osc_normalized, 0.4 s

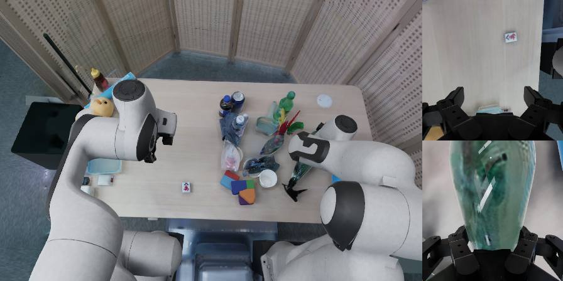R 408 -339 75, 0 0 -100, -52 -86 0, 61. L 327 254 297, -3 1 -100, -100 -1 3, 85. Camera 39 54 1104, 37 2 -93, 8 -100 1

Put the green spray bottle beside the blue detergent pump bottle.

[0.258, -0.147, -0.008, 0.001, 0.000, 0.000, 0.51, 0.000, 0.000, 0.000, 0.000, 0.000, 0.000, -1.00]
